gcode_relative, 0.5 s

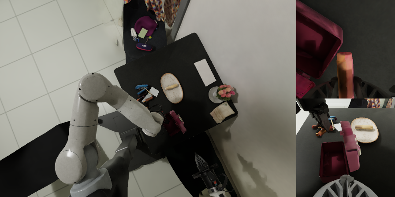R 455 -98 206, 0 87 -50, 100 0 0, 0. L 381 195 99, 26 3 -96, -62 77 -14, 16. Camera 316 275 940, 4 6 -100, 91 -42 1

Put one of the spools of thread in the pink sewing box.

T2 G91 G1 X12.5 Y-71.9 Z5.6 A-3.5 B-1.8 C-10.8 S0.0
